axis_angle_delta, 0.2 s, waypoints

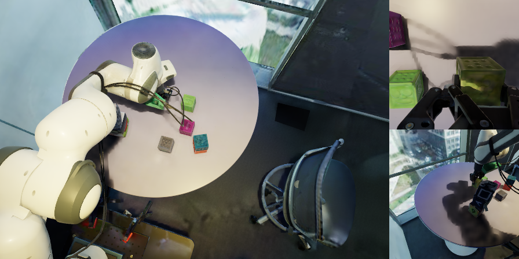R 695 -17 81, -1 3 -100, 1 100 3, 55. Camera 321 -304 1051, 28 9 -95, 30 -95 0

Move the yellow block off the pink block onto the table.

position: 1.7 1.5 -2.6; rotation: -0.80 -0.09 -0.59 2.4; gripper: 1.5
